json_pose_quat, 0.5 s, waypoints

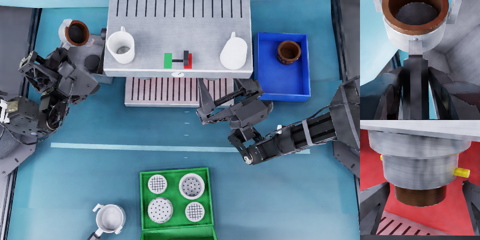R 133 -68 119, 88 46 13, 47 -88 0, 65. L 180 296 104, 94 4 -33, -25 -59 -77, 20. Camera -173 -2 801, 27 1 -96, 2 -100 -1
{"right": {"position": [0.133, -0.068, 0.119], "rotation": [0.179, -0.639, -0.160, -0.731], "gripper": 0.065}, "left": {"position": [0.180, 0.296, 0.104], "rotation": [0.278, -0.732, 0.360, -0.507], "gripper": 0.020}}

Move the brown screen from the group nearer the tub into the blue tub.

{"right": {"position": [0.132, -0.064, 0.120], "rotation": [0.186, -0.638, -0.158, -0.731], "gripper": 0.023}, "left": {"position": [0.182, 0.305, 0.106], "rotation": [0.475, -0.536, 0.557, -0.420], "gripper": 0.000}}
